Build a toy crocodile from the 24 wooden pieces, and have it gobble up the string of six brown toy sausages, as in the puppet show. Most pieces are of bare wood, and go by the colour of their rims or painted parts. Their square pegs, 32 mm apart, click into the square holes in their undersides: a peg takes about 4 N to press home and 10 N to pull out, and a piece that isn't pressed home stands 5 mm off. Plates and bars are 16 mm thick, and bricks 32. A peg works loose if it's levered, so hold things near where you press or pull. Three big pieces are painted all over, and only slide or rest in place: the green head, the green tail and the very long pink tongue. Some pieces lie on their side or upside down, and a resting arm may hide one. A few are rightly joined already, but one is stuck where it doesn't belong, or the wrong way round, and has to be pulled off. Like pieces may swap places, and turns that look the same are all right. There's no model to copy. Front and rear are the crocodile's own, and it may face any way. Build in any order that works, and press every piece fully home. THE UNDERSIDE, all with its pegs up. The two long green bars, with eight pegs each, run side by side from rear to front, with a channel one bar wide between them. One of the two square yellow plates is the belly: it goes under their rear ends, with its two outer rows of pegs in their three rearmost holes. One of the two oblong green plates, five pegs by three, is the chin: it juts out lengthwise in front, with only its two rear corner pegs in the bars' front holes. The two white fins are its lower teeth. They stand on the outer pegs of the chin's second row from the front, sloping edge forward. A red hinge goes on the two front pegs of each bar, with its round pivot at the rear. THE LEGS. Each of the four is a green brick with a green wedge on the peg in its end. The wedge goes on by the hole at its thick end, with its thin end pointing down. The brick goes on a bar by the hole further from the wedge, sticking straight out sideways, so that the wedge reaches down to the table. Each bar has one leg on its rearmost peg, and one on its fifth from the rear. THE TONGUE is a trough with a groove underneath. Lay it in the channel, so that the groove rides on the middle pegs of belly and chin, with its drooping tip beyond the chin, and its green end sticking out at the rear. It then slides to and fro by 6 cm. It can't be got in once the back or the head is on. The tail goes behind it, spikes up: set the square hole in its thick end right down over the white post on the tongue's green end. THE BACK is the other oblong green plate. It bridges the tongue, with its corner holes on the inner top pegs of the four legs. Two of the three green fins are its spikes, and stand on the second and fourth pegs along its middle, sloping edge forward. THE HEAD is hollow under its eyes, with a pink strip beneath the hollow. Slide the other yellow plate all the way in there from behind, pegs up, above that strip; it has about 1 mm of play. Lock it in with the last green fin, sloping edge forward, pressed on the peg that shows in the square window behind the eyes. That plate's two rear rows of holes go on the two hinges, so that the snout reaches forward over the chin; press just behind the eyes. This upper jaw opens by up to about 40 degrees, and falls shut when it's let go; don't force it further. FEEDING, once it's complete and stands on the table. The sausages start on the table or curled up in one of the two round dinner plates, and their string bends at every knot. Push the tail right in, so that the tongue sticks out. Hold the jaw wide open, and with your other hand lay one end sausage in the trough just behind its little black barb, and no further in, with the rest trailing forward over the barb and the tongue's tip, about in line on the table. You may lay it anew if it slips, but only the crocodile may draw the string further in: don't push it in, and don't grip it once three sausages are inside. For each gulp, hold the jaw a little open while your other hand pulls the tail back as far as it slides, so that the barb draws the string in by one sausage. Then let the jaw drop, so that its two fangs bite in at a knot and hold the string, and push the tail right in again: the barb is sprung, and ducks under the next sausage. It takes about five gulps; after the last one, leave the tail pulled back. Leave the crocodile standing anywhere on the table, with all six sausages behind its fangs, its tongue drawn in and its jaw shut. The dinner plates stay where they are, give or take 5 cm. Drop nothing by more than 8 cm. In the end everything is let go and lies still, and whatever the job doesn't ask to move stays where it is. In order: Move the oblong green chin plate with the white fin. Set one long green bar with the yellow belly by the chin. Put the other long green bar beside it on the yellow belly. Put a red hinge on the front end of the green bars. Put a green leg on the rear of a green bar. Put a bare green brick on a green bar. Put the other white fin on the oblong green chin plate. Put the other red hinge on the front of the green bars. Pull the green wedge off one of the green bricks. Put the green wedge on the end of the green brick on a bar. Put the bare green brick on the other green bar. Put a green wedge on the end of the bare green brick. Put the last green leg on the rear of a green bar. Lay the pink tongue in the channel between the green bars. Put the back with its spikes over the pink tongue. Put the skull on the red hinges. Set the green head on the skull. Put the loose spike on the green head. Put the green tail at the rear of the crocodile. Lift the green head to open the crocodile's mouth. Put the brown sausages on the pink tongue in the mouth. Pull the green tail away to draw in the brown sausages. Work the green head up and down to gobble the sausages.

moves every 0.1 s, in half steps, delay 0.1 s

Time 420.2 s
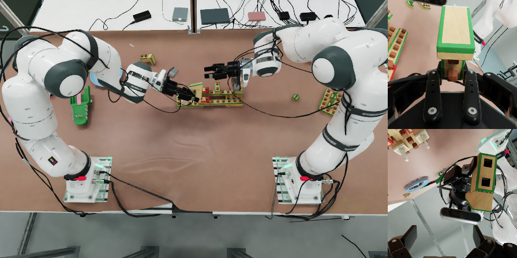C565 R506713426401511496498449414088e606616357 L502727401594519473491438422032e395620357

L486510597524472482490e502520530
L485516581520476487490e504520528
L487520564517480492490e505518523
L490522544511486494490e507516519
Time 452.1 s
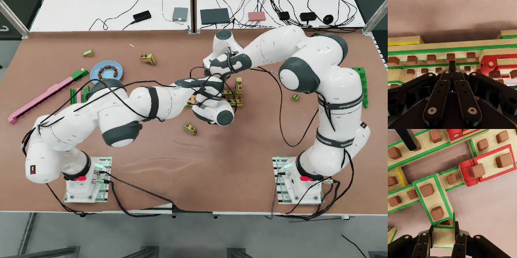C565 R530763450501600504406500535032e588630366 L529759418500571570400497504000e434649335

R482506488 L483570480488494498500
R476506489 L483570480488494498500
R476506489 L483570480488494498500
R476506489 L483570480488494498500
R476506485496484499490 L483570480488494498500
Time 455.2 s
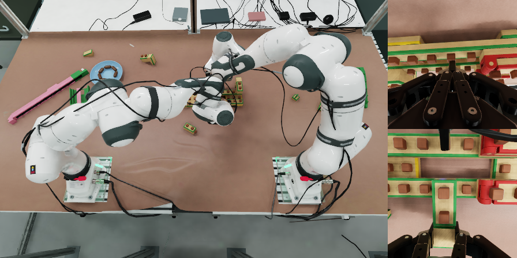C565 R529763448500600505400500498032e591629367 L529759418500571570400497504000e434649335

R501506464494506499490e516492502 L483570480488494498500e506520513
R501506464494504499490e517494504 L483570480488494498500e506520513
R500508458494508499490 L483570480488494498500
R500508458494508499490e514492500 L483570480488494498500e506520513
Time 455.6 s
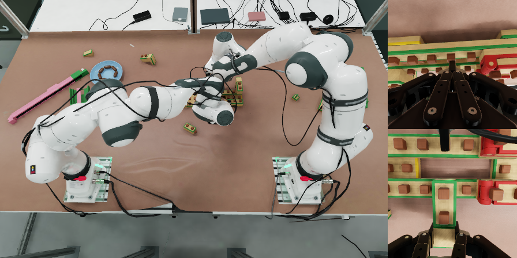C565 R529763448500600506400500499032e593629368 L529759418501571570400497504000e434649335

R500508458494506499490e516492502 L483570480488494498500e506520513
R499510452494496499490 L483570480488494498500
R499510452492496499490e517494504 L483570480488494498500e506520513
R498512446492486497490 L483570480488494498500
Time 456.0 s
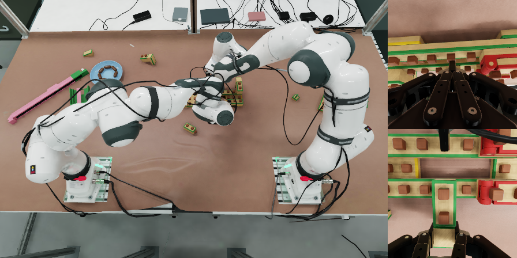C565 R529763448499600507400499498032e595629369 L529759418501571570400497504000e434649335

R498512446492488497490e516494502 L483570480488494498500e506520513
R499512448492492497490e517494504 L483570480488494498500e506520513
R502514443490506497490 L483570480488494498500
R503514447490508497490e512494500 L481570482488494498500e506520513
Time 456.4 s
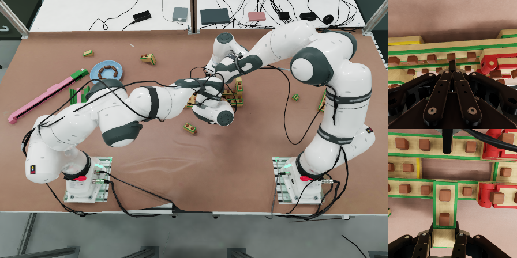C565 R529763447499600507400499495032e597629370 L529759418501571570400497504000e434649335

R503514447490508497490e512494502 L481570482488494498500e506520513
R504516441490518497490 L481570482488494498500
R502516441489504495490 L481570482488494498500
R500516441491486495490 L481570482488494498500
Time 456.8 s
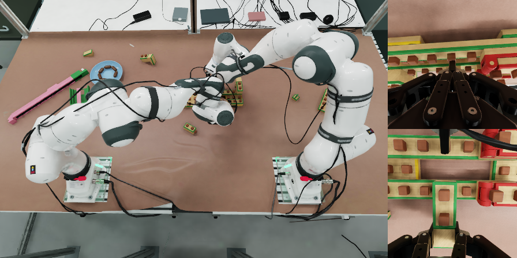C565 R529762447498600507400498498032e598629371 L529759418501571570400497504000e434649335

R502516441489492495490 L481570482488494498500
R502518441489502495490 L481570482488494498500
R505516451489504495490 L481570482488494498500
R504514459489504495490 L481570482488494498500
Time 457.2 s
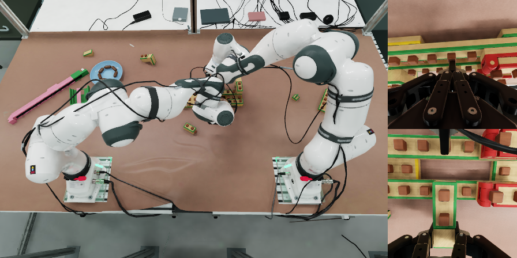C565 R528762447499600508400499496032e598629371 L529759417501571570400497504000e434649335

R505512465489504495490 L481570482488494498500
R504512469489504495490 L481570482488494498500
R505510475489504495490 L481570482488494498500
R503508481489504495490 L481570482488494498500
R504508483489504495490 L481570482488494498500
R504508483489504495490 L481570482488494498500
R504508483489504495490 L481570482488494498500
R504508483489504495490 L481570482488494498500
R504508483489504495490 L481570482488494498500
R504508483490504497490 L481570482488494498500
R504508483490504497490 L481570482488494498500
R504508483490504497490 L481570482488494498500
R504508483490504497490 L481570482488494498500
R504506497492502497490 L481570482488494498500
R501506510493502497490 L481570482488494498500
R501504524496502499490 L481570482488494498500
R499502536498500498490 L481570482488494498500
R500502544488504502490 L481570482488494498500
R499500551478506503490 L481570482488494498500
R501500552465510507490 L481570482488494498500
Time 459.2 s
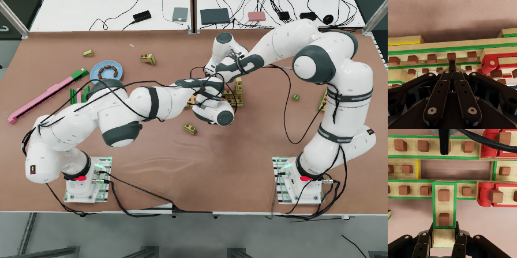C565 R528763447500600504400500497032e599631373 L529759418501571570400497504000e434649335

R501498552455514510490 L481570482488494498500
R501498552451516513490 L481570480488494498500
R499500553450516515490 L481570478488494498500
R495500553450518515490 L480570477488494498500
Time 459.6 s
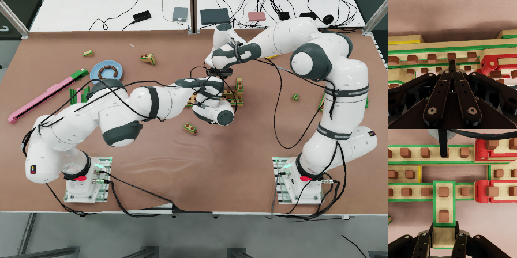C565 R530763447498598481400499504032e600638380 L529759419501571570400497504000e434650336

R493500553450518515490 L480570475488494498500
R491502554450518517490 L480570473488494498500
R489502554448520519490 L480570471488494498500
R488504554448522519490 L480570471486494498500
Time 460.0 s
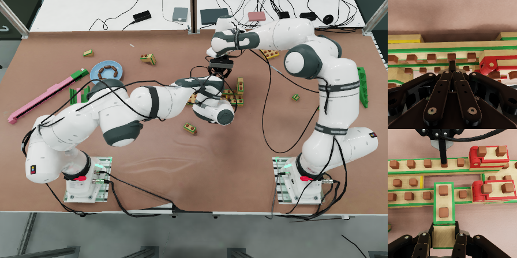C565 R531763447495590457401500511032e600652388 L529759419501571571400497504000e435650336

R488506556450524521490 L479570469486494498500
R482506559461524522490 L479570467486494498500
R484508557466522519490 L479570467486494498500
R485510549477530521490 L481570464486494498500
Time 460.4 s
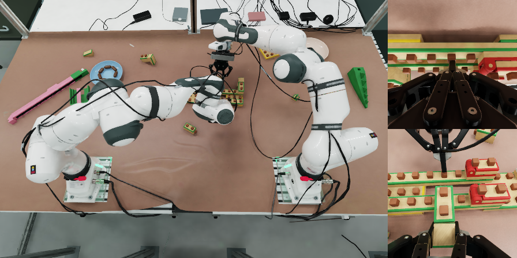C565 R532762448489576436401499516032e598672394 L529759420500571571400497503000e435650336

R482510547488528518490 L482570462486496498500
R482512545496526513490 L482570460486496498500
R482512543501524510490 L484570460486496498500
R482512541505520507490 L484570458486496498500
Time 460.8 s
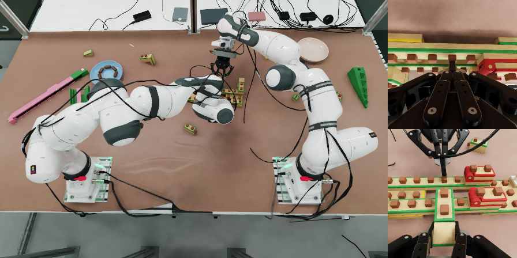C565 R533762449483570431402497521032e596686394 L529759421500571571400497503000e434650336

R479512539505518507490 L486570458486496498500
R479512539505518507490 L486570458486496498500
R479512539505518507490 L486570458486496498500
R479512539505518507490 L486570458486496498500
